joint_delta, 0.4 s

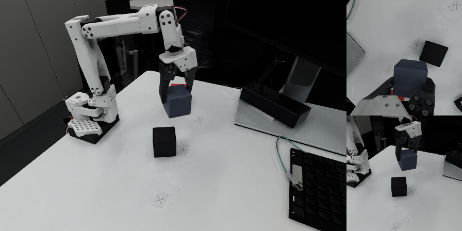R joints -18 -6 0 85 -150, 193 60 119, 19 6 -98, -69 -70 -18, 50. Camera 326 -288 353, -31 72 -62, 92 39 -1

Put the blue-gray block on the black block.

R591448564485501490
